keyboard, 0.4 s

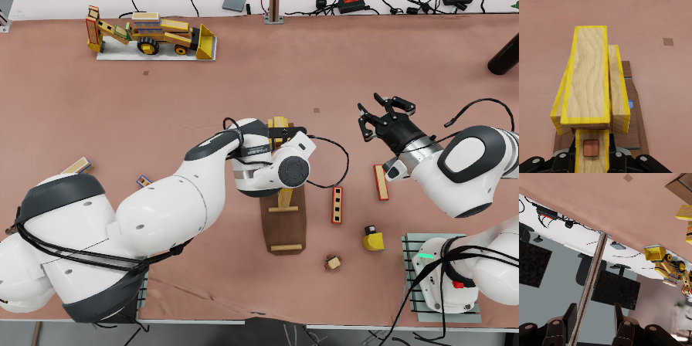R 265 712 424, -38 32 87, -85 25 -46, 44. L 44 952 376, -4 88 47, 100 2 4, 32. Camera 1057, -2 95 31, 100 3 0

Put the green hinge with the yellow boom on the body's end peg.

R> x1 L> x32
